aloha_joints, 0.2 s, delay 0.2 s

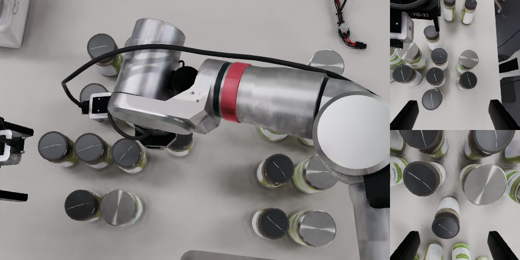R joints -113 -17 91 -71 86 -72 74, 334 93 166, 0 0 -100, 99 10 0, 84. L joints 21 80 29 -120 -59 -68 -16, 220 289 247, 1 -64 -77, -99 -12 9, 88. Camera 170 14 967, 18 2 -98, 12 -99 0
[0.367, 1.393, 0.501, -2.092, -1.032, -1.192, -0.281, 1.00, -1.971, -0.300, 1.587, -1.242, 1.506, -1.250, 1.297, 0.96]

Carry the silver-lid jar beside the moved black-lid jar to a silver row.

[0.367, 1.393, 0.501, -2.092, -1.032, -1.192, -0.281, 1.00, -1.925, -0.309, 1.567, -1.229, 1.541, -1.146, 1.341, 0.97]
